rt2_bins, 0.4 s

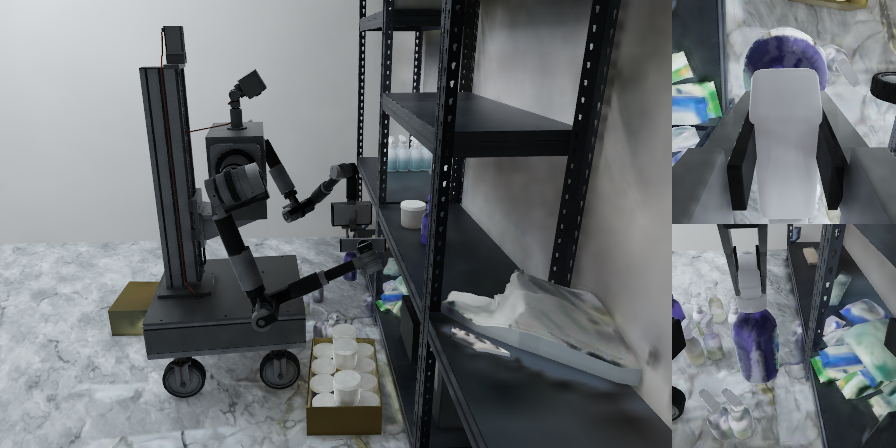R 419 -102 547, 15 93 -35, 99 -15 2, 82. L 406 40 494, 0 0 -100, -100 0 0, 18. Camera 91 -1766 1241, 13 93 -34, 99 -14 0

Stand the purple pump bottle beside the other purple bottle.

0 118 158 62 128 129 124 0 127 118 145 127 128 127 255
